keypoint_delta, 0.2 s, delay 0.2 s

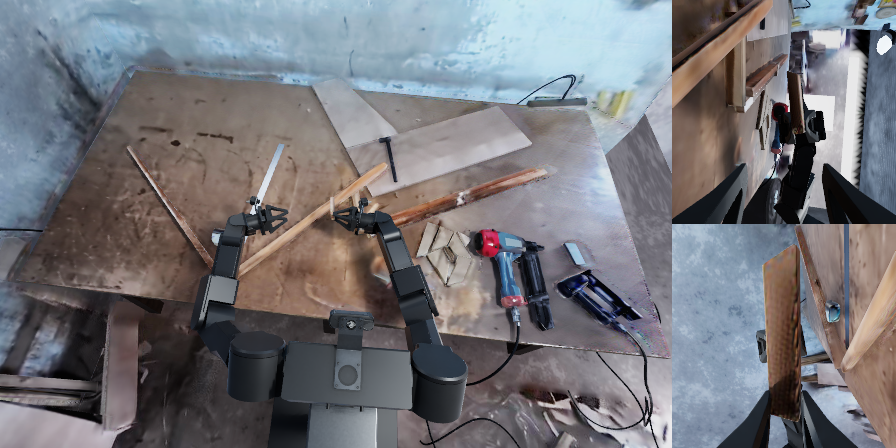R 20 1093 634, -98 4 20, 0 98 -19, 20. L -165 1091 631, 93 16 33, 14 -99 6, 50. Camera 1271, 2 88 48, 100 -2 0

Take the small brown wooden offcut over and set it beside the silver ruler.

R468513514502471459495431469 L557526493482439508518449504
